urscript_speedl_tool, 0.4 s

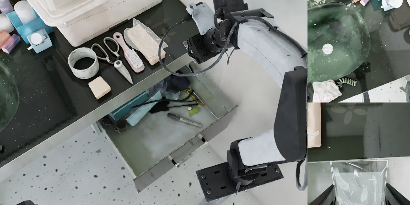R 119 647 503, -29 85 43, 83 0 56, 52. L -382 449 296, -15 87 47, 96 1 28, 98. Camera 1023, 0 89 46, 100 0 0

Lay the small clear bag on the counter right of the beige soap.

speedl(in_tool([0.219, 0.034, 0.165, 0.00, 0.05, 0.02]), a=5) # right
rq_move(130) # right
speedl(in_tool([0.000, 0.000, 0.000, 0.00, 0.00, 0.00]), a=5) # left
rq_move(0) # left
